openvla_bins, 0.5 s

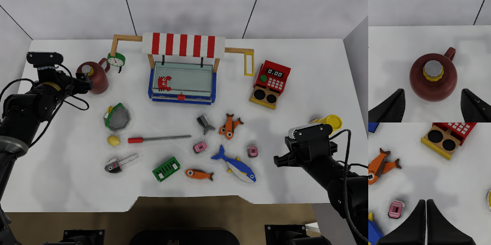R 277 48 619, -11 -36 93, 97 -25 2, 0. L -308 -128 664, 0 -45 89, 100 0 0, 56. Camera 757, 0 -31 -95

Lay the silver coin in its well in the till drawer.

129 144 124 133 128 130 0 126 121 143 128 128 128 142
